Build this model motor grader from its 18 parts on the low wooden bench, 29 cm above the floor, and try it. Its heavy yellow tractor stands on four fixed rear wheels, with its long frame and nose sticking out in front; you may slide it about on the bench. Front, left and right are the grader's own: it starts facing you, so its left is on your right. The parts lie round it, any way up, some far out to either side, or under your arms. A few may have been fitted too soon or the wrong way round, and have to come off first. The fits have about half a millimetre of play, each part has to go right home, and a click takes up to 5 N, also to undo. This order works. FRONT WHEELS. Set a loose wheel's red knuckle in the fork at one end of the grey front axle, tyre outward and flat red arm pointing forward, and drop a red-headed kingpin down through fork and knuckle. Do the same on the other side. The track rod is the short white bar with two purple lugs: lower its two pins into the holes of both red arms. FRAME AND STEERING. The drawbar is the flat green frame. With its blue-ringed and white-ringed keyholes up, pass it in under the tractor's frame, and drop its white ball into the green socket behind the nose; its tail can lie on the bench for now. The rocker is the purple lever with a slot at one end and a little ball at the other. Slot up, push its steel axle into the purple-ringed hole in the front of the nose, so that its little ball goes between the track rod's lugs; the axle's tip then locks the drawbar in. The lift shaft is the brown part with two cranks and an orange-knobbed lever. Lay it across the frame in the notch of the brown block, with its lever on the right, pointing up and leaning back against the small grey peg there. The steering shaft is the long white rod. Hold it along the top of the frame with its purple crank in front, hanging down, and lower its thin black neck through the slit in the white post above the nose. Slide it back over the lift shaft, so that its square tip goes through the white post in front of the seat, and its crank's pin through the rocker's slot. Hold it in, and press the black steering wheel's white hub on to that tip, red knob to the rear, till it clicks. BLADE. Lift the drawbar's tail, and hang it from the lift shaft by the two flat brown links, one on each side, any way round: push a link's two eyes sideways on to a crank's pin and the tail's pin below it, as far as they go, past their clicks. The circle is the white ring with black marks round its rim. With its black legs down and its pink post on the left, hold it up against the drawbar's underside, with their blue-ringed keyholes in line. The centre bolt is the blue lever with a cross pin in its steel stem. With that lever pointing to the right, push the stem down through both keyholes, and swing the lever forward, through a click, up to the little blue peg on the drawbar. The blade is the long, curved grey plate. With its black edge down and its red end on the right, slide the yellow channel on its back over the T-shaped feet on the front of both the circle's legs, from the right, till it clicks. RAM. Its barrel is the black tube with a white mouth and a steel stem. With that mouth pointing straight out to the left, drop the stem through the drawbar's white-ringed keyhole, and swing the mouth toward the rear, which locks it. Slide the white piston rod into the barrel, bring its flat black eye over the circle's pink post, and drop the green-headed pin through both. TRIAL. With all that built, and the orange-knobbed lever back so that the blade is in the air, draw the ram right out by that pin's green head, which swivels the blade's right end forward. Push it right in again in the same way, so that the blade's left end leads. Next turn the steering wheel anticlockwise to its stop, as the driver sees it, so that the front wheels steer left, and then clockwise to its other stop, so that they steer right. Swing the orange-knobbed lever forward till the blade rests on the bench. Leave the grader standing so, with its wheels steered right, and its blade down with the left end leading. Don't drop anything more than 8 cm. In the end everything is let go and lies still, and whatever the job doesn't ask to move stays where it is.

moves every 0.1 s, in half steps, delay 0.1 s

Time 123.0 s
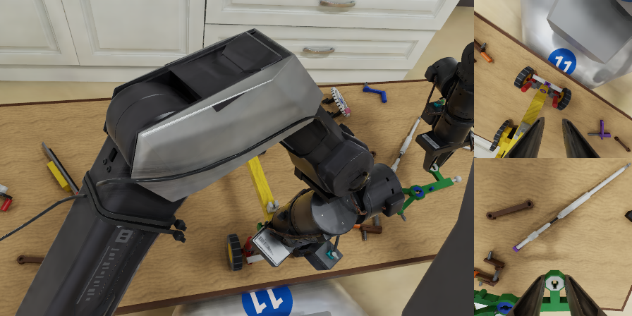C554 R622658361510598483594496533025 L528641313484595526429507430025

R431500503501534503490 L480468499509464496500
R431498503501534503490 L480472499509464496500
R431498498499534502490 L480478499512464495500
R432496497499534502490 L479480501512464495500
R431496494497534501490 L478484500512466495500
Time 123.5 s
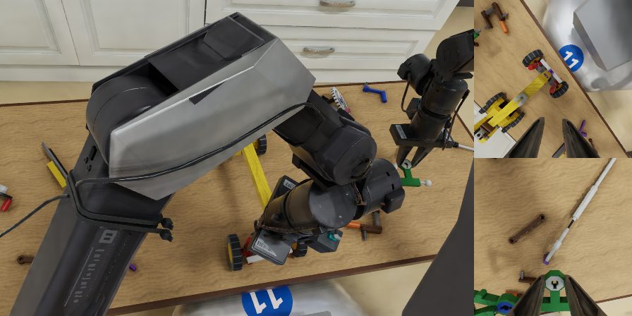C554 R606658362503598481600496495025 L523634313478594528460517410025

R429496493496534503490 L476486499513466497500
R430494491496534503490 L474490498513464497500
R432494488496534500490 L476492499513464496500
R433492486496534500490 L476494499513464496500
R431492485495534502490 L476494499513464496500
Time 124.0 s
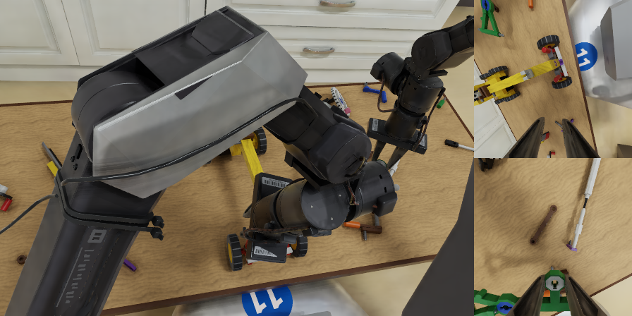C554 R593657360497598479593495464025 L518632313473592530489528404025

R433490481493534501490 L476494499513466496500
R433490481492534498490 L475496501513466496500
R437490479492530498490 L476498499513468496500
R445490481494524499490 L479498501511472497500
R455490482496518500490 L482498500510478498500
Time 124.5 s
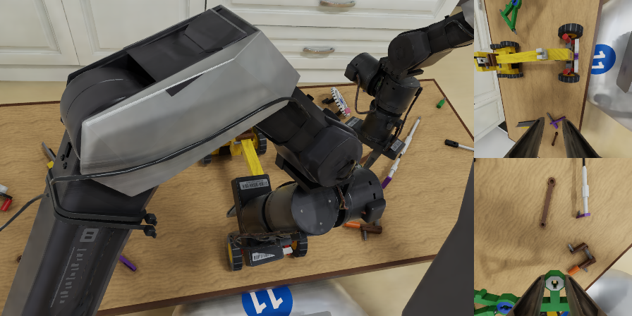C554 R577655356491596474574489434025 L512631313468590531523539411025

R471492490497508501490 L490498502505488498500
R477494493497508501490 L491498500504492500500
R479494494497512501490 L491498500505488498500
R480494492497510501490 L491500500505490498500
R480492494498508499490 L491498500504492500500
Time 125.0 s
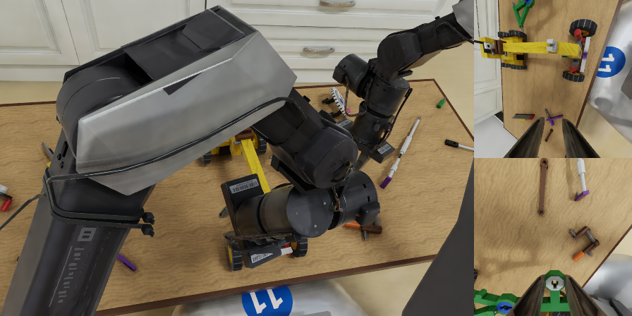C554 R572655353489595472566486426025 L509631313466589531534543416025

R480492494498508499490 L493498501505490498500
R480494494497508501490 L495498502505490498500
R481494493497508501490 L493498501505490498500
R487496495 L495498502503494499500
R490496497 L497498501
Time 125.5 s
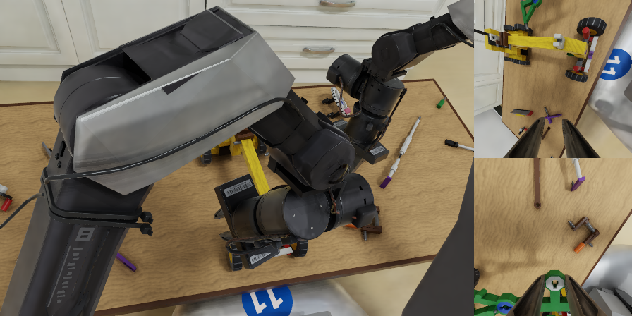C554 R568654352487595471560484422025 L508631312464588532541545421025

R496496500 L499498502
R495496502
R496496503
R496496503
R497496501
hold
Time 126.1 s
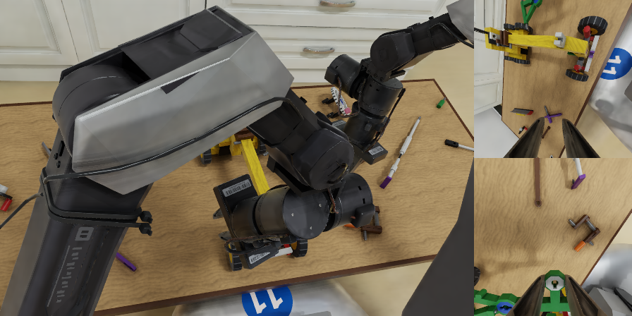C554 R567654351487595471560484422025 L508631312464588532541545421025

hold
R479494489495516497490 L491502500508486497500
R458490476490532493490 L483504498514470494500
R445488467488532494490 L477506497516466495500
R443490462488530494490 L479506498516466495500
R446512461488530494490 L479506498517468493500
R448534457488528494490 L479506498519468494500
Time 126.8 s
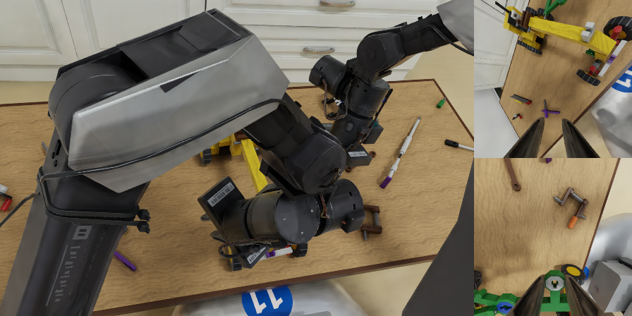C554 R558651346483593467534474410025 L503632312460585533562552441025

R446552465492514494490 L481506497516470495500
R448558471 L484508496513474496500
R450554479 L486508497511480497500
R453536478 L484512496513476496500
R452520475 L481514497516470495500
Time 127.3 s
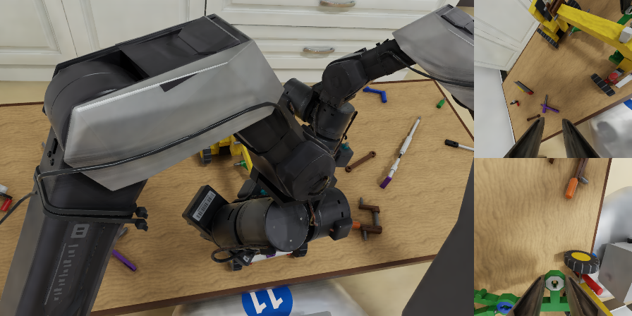C554 R545661340483592464524469408025 L499633312456583534577555466025

R463508481 L479516496519470494500
R476504485 L481518497519470494500
R490504493 L480518494519470494500
R496504498 L481520497521468495500
L479522496521470495500
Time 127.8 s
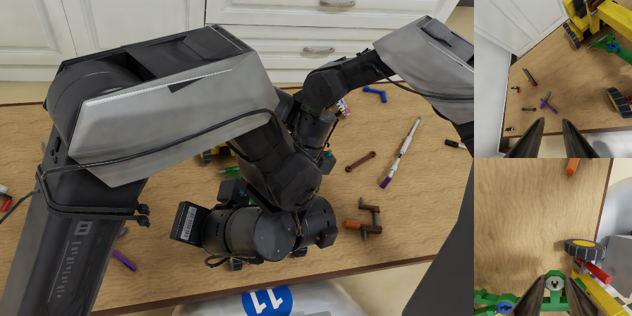C554 R539662337483592464525469408025 L495636311452580536586552500025

L480524494519470494500
L480528494519470494500
L481530497522470493500
L480534494522470493500
L479538494522470493500
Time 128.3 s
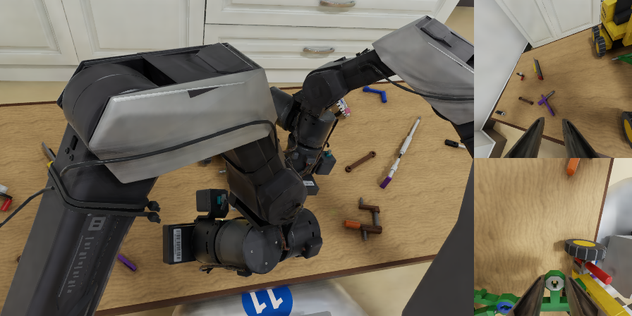C554 R539662337483592464525469408025 L491641311448577537584541534025

L479546494521472495500
L477552493521472495500
L475560492521472495500
L471566490521472495500
L465568489521472495500
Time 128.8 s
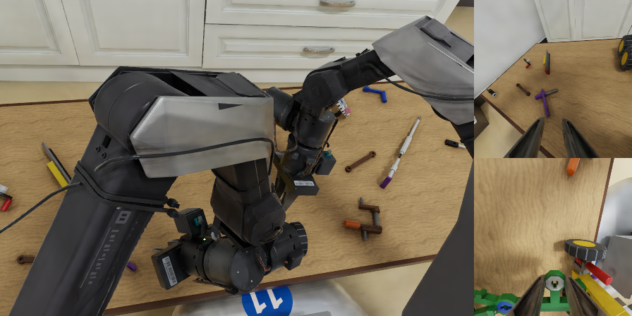C554 R539663337483592464525469408025 L486652310444573539574524562025

L463562488518474496500
L470548489512482499500
L474538493506488501500
L477532497506490501500
L477526497506492501500
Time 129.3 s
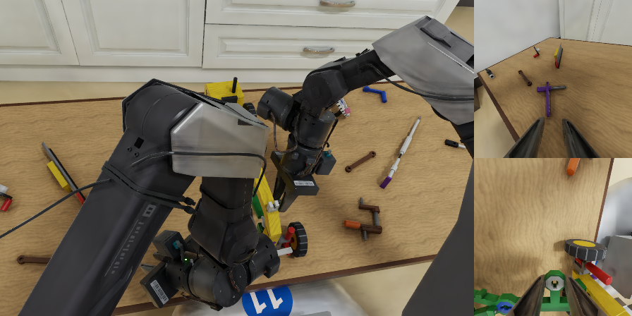C554 R539663337483592464525469408025 L480664309440570539563511577025

L479522496504494500500
L484518496
L486516497502496501500
L486514497502496501500
L486514497502496501500
